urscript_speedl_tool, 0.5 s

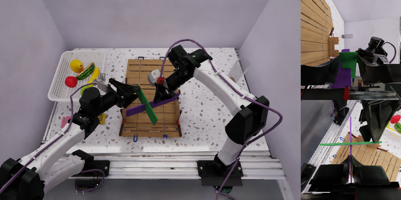R 21 619 354, -76 55 -34, -44 -5 90, 4. L -65 613 391, 68 15 71, 20 -98 2, 61. Camera 850, 0 87 50, 100 0 0

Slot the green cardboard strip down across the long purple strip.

speedl(in_tool([-0.001, -0.001, 0.000, 0.00, 0.00, 0.00]), a=5) # right
rq_move(255) # right
speedl(in_tool([0.001, -0.016, 0.008, 0.00, -0.05, -0.03]), a=5) # left
rq_move(113) # left
